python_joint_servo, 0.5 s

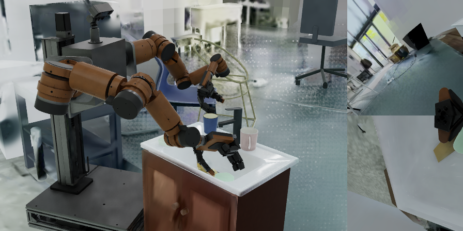R joints -14 71 123 47 -72 -41 -24, 614 -157 -43, 29 -42 -86, -90 -43 -10, 107, tips -94 -61 159, -146 -173 148, -121 -194 146, -37 -91 42, -19 -109 35. L joints -74 -52 -149 98 -113 -120 -28, 443 480 60, 91 2 -41, 4 -100 4, 107, tips -94 60 160, -144 173 147, -121 195 145, -37 91 42, -19 109 35. Camera 942 -1677 778, -32 88 -34, 94 34 0
right.servo_j([-0.249, 1.231, 2.141, 0.817, -1.251, -0.719, -0.421])
right.gripper.move(0.107)
right.move_thumb(-0.094, -0.061, 0.159)
right.move_index(-0.146, -0.173, 0.148)
right.move_middle(-0.121, -0.194, 0.146)
right.move_ring(-0.037, -0.091, 0.042)
right.move_little(-0.019, -0.109, 0.035)
left.servo_j([-1.288, -0.904, -2.603, 1.704, -1.974, -2.096, -0.485])
left.gripper.move(0.107)
left.move_thumb(-0.094, 0.060, 0.160)
left.move_index(-0.144, 0.173, 0.147)
left.move_middle(-0.121, 0.195, 0.145)
left.move_ring(-0.037, 0.091, 0.042)
left.move_little(-0.019, 0.109, 0.035)

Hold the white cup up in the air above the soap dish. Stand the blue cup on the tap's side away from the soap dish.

right.servo_j([-0.181, 1.140, 2.238, 0.890, -1.221, -0.747, -0.241])
right.gripper.move(0.105)
right.move_index(-0.144, -0.172, 0.148)
right.move_middle(-0.120, -0.193, 0.146)
right.move_ring(-0.037, -0.091, 0.043)
right.move_little(-0.019, -0.109, 0.036)
left.servo_j([-1.565, -0.895, -2.345, 1.719, -2.032, -1.920, -1.008])
left.gripper.move(0.105)
left.move_thumb(-0.094, 0.061, 0.159)
left.move_index(-0.144, 0.172, 0.147)
left.move_middle(-0.120, 0.195, 0.145)
left.move_little(-0.019, 0.109, 0.034)
